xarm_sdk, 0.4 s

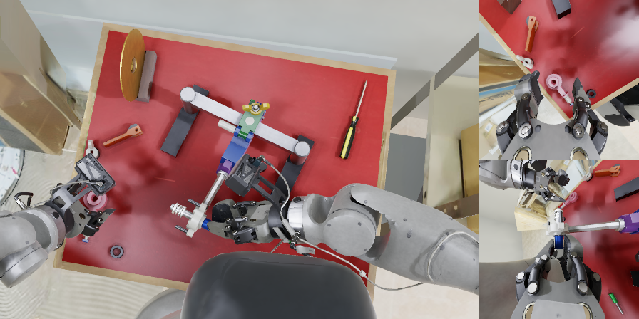R 246 79 173, -12 89 -44, 69 -25 -68, 18. L 267 306 79, 45 -29 -85, -65 -75 -9, 58. Camera 179 26 1255, 16 2 -99, 13 -99 0
right.set_servo_cartesian([245.8, 78.7, 172.6, -122.5, -35.7, 27.7])
right.set_gripper_position(126)
left.set_servo_cartesian([267.3, 306.2, 78.5, -174.1, -31.6, -43.9])
left.set_gripper_position(410)

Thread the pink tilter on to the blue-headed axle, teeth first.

right.set_servo_cartesian([245.6, 78.9, 172.4, -122.5, -35.7, 27.7])
right.set_gripper_position(0)
left.set_servo_cartesian([269.7, 321.1, 65.0, -178.5, -27.8, -35.7])
left.set_gripper_position(409)
